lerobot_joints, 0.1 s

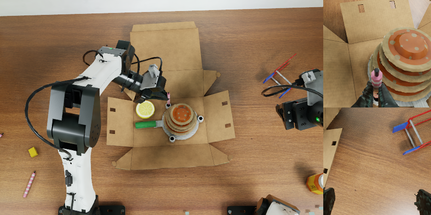R joints -26 69 63 -58 -23 -36, 278 -311 206, 54 16 -83, 26 -96 -2, 82. L joints -12 129 92 -60 59 95, 363 27 78, -23 -83 -51, -97 25 3, 7. Camera 17 12 867, 36 3 -93, 0 -100 -3
{"right_j1.pos": -26.4, "right_j2.pos": 68.7, "right_j3.pos": 63.4, "right_j4.pos": -58.0, "right_j5.pos": -22.8, "right_j6.pos": -35.6, "right_grip.pos": 87, "left_j1.pos": -12.2, "left_j2.pos": 128.6, "left_j3.pos": 92.3, "left_j4.pos": -60.1, "left_j5.pos": 59.2, "left_j6.pos": 95.2, "left_grip.pos": 8}

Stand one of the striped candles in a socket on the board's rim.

{"right_j1.pos": -26.4, "right_j2.pos": 68.7, "right_j3.pos": 63.4, "right_j4.pos": -58.0, "right_j5.pos": -22.8, "right_j6.pos": -35.6, "right_grip.pos": 87, "left_j1.pos": -12.3, "left_j2.pos": 129.7, "left_j3.pos": 92.1, "left_j4.pos": -60.0, "left_j5.pos": 58.9, "left_j6.pos": 95.0, "left_grip.pos": 0}
